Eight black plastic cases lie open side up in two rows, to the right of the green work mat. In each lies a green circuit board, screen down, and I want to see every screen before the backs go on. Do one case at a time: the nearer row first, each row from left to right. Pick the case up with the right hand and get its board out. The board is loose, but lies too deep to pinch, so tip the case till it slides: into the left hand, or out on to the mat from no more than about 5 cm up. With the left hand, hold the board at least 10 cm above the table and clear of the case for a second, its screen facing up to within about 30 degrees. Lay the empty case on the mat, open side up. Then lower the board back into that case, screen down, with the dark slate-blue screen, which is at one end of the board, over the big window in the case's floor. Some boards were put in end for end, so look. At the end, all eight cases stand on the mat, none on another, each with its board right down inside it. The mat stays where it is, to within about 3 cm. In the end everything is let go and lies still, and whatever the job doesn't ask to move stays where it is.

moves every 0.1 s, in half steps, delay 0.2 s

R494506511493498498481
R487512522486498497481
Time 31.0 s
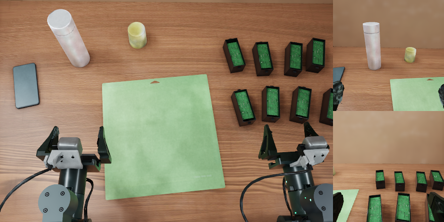C570 R570669301494501600600501506095 L447668297499508600600498501094

R480522536474494495491
R479516540469494493500
R481498544470494490500
R478486547473494491500
R478486549475492490500
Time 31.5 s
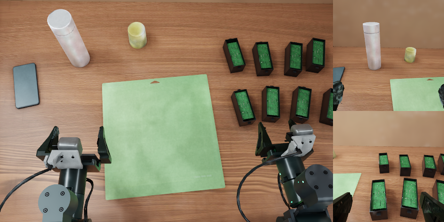C570 R567678305491519598600501509076 L447668297499508600600498501094

R477492550472492489500
R477500550470492490500
R475500551472490489500
R477508550479492491500
R480514547486494492500
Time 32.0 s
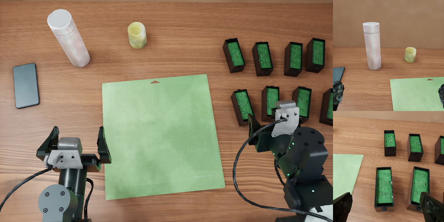C570 R562684314487549586599499515076 L447668297499508600600498501094

R484512536494496496500
R490502530
R493496526508498499500
R494504517506498498500
R495514510
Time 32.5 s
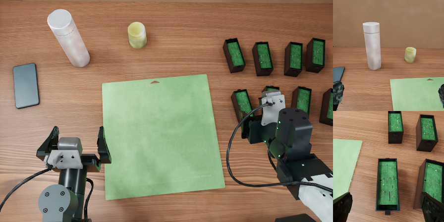C570 R559692319486560579598498518076 L447668297499508600600498501094

R498518505
R498518501
R497516499
R498514501
R498518501
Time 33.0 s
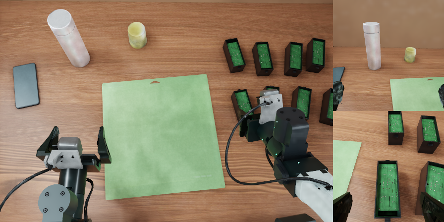C570 R559694321486559580598498518076 L447668297499508600600498501094

R498520501
R498514501
R498506501
hold
hold
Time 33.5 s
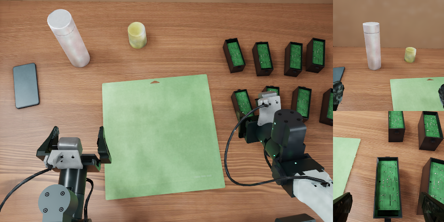C570 R559697321486559580598498519076 L447668297499508600600498501094

hold
R499514503502498499482
R499528503502498499482
R499550496497498499491
R500556496
R502546495
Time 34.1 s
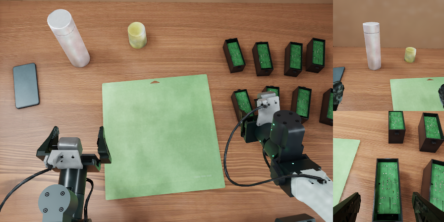C570 R559698322486557581598497519059 L447668297499508600600498501094

R502538495
R501530497
R501530497
R501524497
R502520499
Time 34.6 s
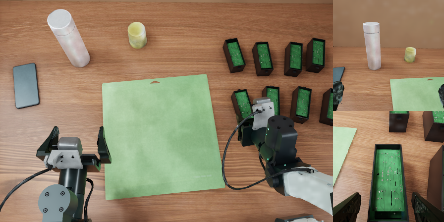C570 R558708321486558581598497519058 L447668297499508600600498501094

R500518500
R502520499
R501520497
R501516497
R501514497
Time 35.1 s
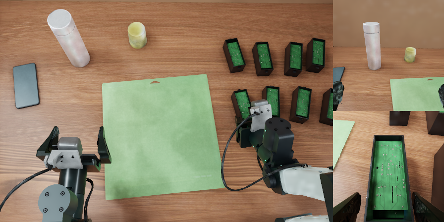C570 R558711321486558580598497519058 L447668297499508600600498501094

R500510500
R502506499
hold
hold
hold
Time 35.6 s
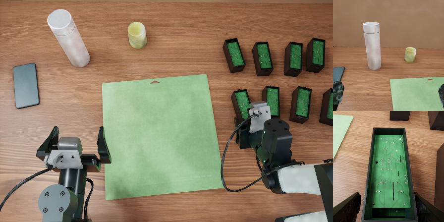C570 R558714321486559580598497519058 L447668297499508600600498501094

R500500500500498500472 L503492501500500500460
R501500502500498500472 L506486500500500500460
R500500500501500502487 L518474502500500494460
R500500500501500502491 L527458504503500490460
R500492500500500500491 L534450506504498481464
R498484501500500500491 L534446506504494473484
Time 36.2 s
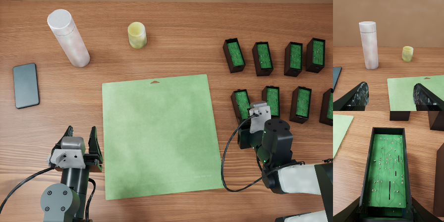C570 R558714321486558580598497520040 L450668297502509600600498498033

R497458503502498499490 L537448507504492466500
R497434508506498500490 L533448508503490464500
R491410521523490493490 L533452508503488463500
R487388537541484490490 L534454510502488461500
R482384541550478485490 L537454511502488461500
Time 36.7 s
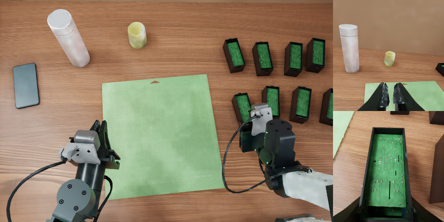C570 R559711318486562577598496521040 L462660299509508599598484492004

R478388537551474482490 L537456513500488461500
R477398530548472479490 L539456513500490461500
R476404527547472477490 L540456514502492461500
R476404527547472477490 L542456514501494459500
R475406525547474477490 L546458514502496461500
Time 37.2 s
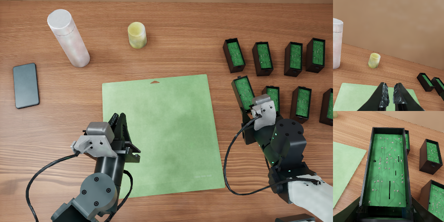C570 R556694323479540589593480531040 L473654301511507599593465493004

R472404526547474477490 L551458515501496459500
R470402529548472479490 L553460514500498461500
R470402533548472479490 L551462515499498460500
R467398536550472479490 L551458515499498460500
R463398536550472479490 L553458516499500460500
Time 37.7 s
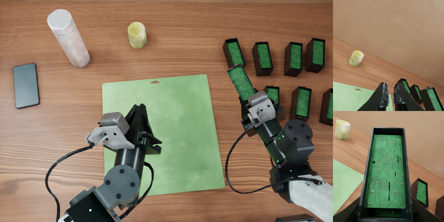C570 R551680327468519593583459537040 L485648304513506599584446492004

R463400536550472479490 L556458517499500460500
R464402535550472479490 L556460517499502460500
R464404533550472479490 L557462519499502460500
R463404532550472479490 L555458519499502458500
R462406530550472479490 L557460519497502460500
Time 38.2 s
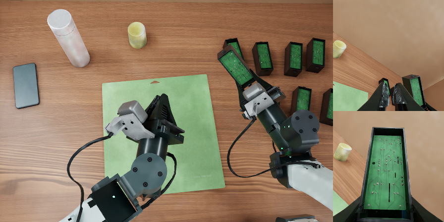C570 R545665333453498588571439535040 L496644308515506599571430493004

R461406528550472479490 L556462521497504460500
R461408526550474479490 L556462521497504460500
R462408523550474479490 L557462525497504460500
R464408523550474479490 L559462524497506458500
R464408523550474479490 L558462529497506458500
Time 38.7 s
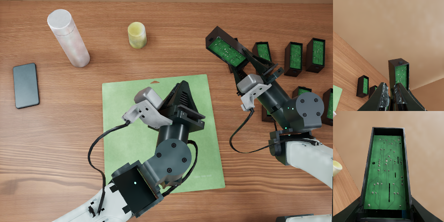C570 R538651338437481576555421526040 L507639313517505598555417494004

R465408520550474479490 L560462533497508460500
R467412515546476480490 L556464538497508469500
R472418511541480484490 L546468542498506477500
R477426507534484487490 L539472539498506484500
R483444507525488492490 L523480532500504489500
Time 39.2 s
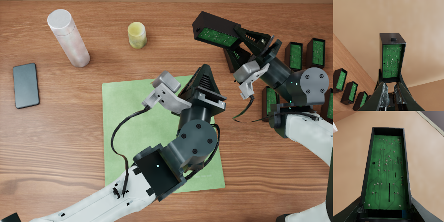C570 R531638342422472556541409511040 L517633319520503598537407495004

R487450505517494495490 L514486525499504492500
R490456506510498498490 L509488522500502494500
R490452506509500501490 L506486521
R491446505511500502490 L506490521
R491442504511500502490 L505490519
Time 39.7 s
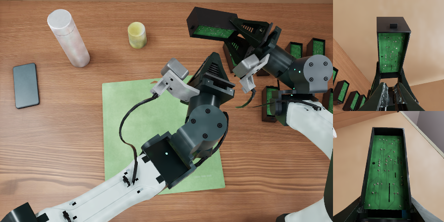C570 R528633343417471548535406505040 L521631323522503598533406495004

R490442502510500503490 L507492519
R489442500510500503490 L507490519
R489442498511500502490 L507492517
R490442495512500504490 L503492514
R491446493512500504490 L504494511
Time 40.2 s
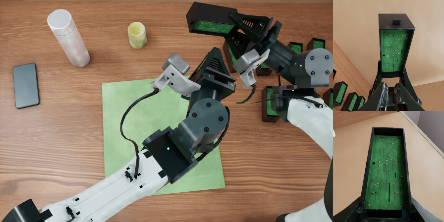C570 R528631344417472548534406505040 L521630326522503598532406495004

R491448493510500505490 L504492509
R493448492510502505490 L504492509
R493448494510502505490 L504492509
R496454495510502505490 L503496507
R501466497508504503490 L502500506
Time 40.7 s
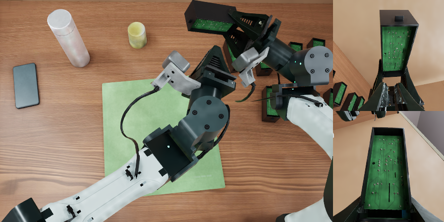C570 R527629344416472546534406503040 L521630327522503598532405495004

R502482499
R503492501
hold
hold
hold
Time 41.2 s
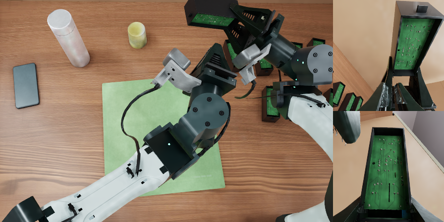C570 R527624344417469546535406499040 L522629327522502597531405495004

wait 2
L499498509
L498496516500498500500
L496494519
L500496511500498500500
L500496511
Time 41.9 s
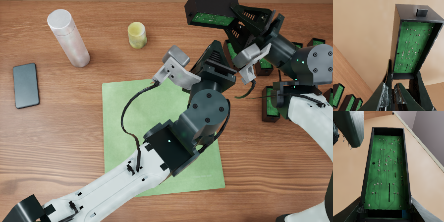C570 R527624344417469547535406499040 L521629329521502598531405496004

L501498513500498500500
L498498516
L499498515500496500500
L499498509
L500498504
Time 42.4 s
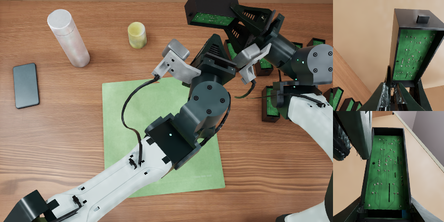C570 R527624344417469547535406499040 L521628332520502598531405496004

hold
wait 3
R500502500514504492490
R500502500527510485490
R500502500542516475490
R500502500552520469490
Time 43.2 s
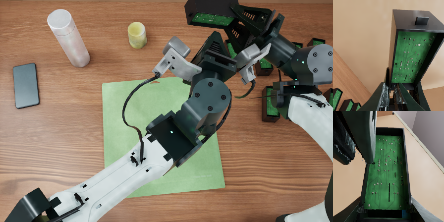C570 R527624344417468547534406497040 L521628333519502598531405496004

R500500500560522466490
R499498498563522465490
R499500498559520469490
R499500498555518470490
R499500498537512479490
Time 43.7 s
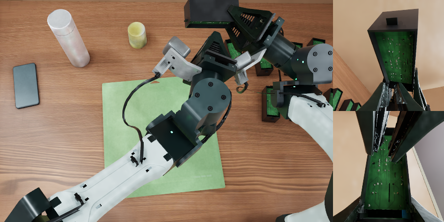C570 R526624344417469546515407465040 L521628333519502598531405496004

R499500498525508486490
R499502498502500499490
R499502498484492508490
R499502498467486519490
R499502498456482526490
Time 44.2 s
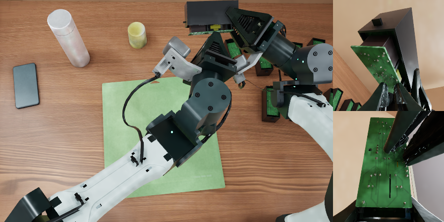C570 R526624344417469546504413450040 L521628333519503598531405496004

R499502498449480528490
R499502498445478530490
R499502498449480528490
R499502498453482527490
R499502498467486519490 L500490496500500500517
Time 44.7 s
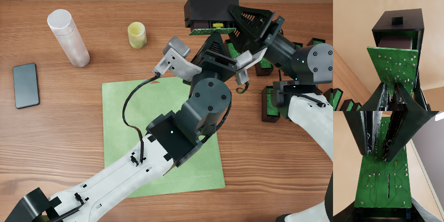C570 R526624344417469546521406475040 L521628333519503598531405496004

R499502498479492512490 L503482490500500500517
R499502498490494506490 L503474490502500499540
R499502498495496504490 L503468490501500497540
L505472490501502497530
L505478490503502497512
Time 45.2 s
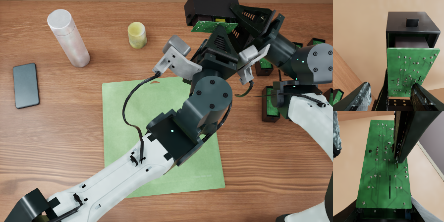C570 R527624344417469547531405492040 L521627333518503598532405497038

R500504500 L504484488
R500506500 L504486488
R500506500 L504486488
R501506502 L504486494
R499506503 L501486502
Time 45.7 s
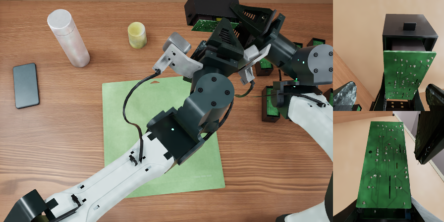C570 R527623343417468546533406493040 L521625334518504598532405498068

R500508504 L500486506
R501506504 L502488510
R501506504 L499492515
R501506504 L501498513
R501506504 L504504511
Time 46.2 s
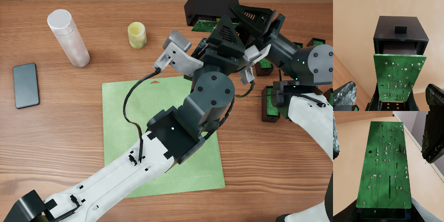C570 R526623343417468545533406493040 L521623334517502598531405497068

R501506504 L507510508
R501506502 L507510508
R501504502 L507512508
L507512508
L505510507
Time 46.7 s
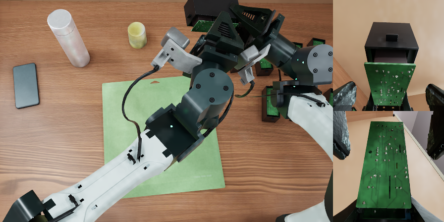C570 R526623343417468546532406493040 L520622335517501599530405496068

L503504503
hold
hold
hold
hold
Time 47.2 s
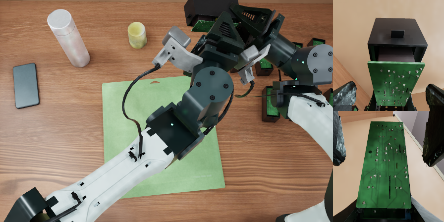C570 R526623343417468546532406493040 L521623335519502598531405496068

L500500500500500500460
L500502500500500500460
L500502500500500500479
L498504501498500501492
L499502498498500501492
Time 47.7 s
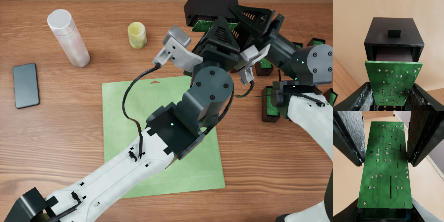C570 R526624344417468546532406493040 L521623335519502598530405496034

L499502498500500500492
L499502492
L501504485
L502504473
L503506463
L502508454
L502508450
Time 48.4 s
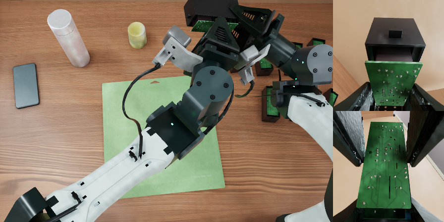C570 R526624343417468545532406493040 L521623335519502598530405496034

L501500442
L501490435
R502506499492504501490 L490464435511506496490
R503510497483504500490 L474434439525510488490
R503516492468506502490 L457412446535512486490
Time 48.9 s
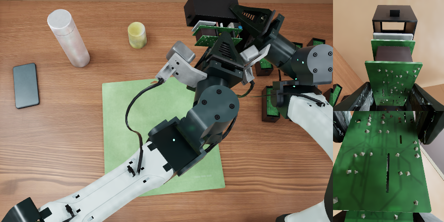C570 R526624344417468546532406494040 L523624327520503598531405496034

R502510484463508504490 L455410451541514490490
R504504481461508504490 L457424457543516500490
R501504480460508507490 L456438465543516507490
R500508483458508508490 L455444468546514512490
R498512484455508507490 L458440465548514513490
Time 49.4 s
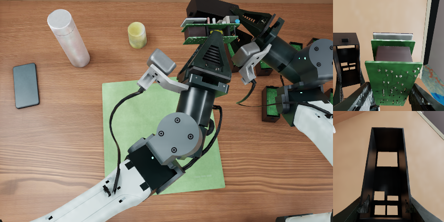C570 R528628344420481557534407516040 L515608319525476594518406471034

R498512484455508507490 L461442461550512517490
R498504484460508507490 L463444461550512519490
R499492486462508508490 L465450460551510521490
R499484486462508508490 L465452460551508521490
R497476486465508509490 L467456459550506523490
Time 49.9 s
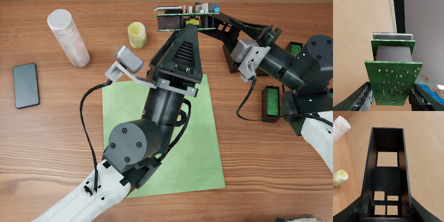C570 R529635343425502567538419545040 L504597316530450581519420443034

R497472486465508509490 L469460458549504526490
R497474486463508510490 L468462457549502526490
R497474486466506511490 L470464456549502526490
R493470488480504510490 L486480465535504523490
R491470488482502509490 L494490472528502523490
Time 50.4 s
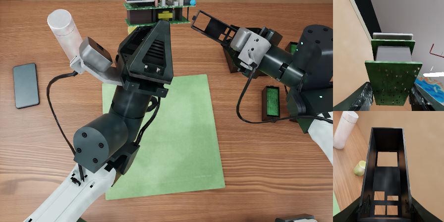C570 R530640343431522569544437564040 L495588313534431564526441423034

R490476487479502508490 L493492477526500522490
R491476488479500508490 L486490480527498520490
R490476491486500508490 L493494483518500514490
R489480494490498508490 L496494484513500512490
R489488494491496505490 L493488483512500508490
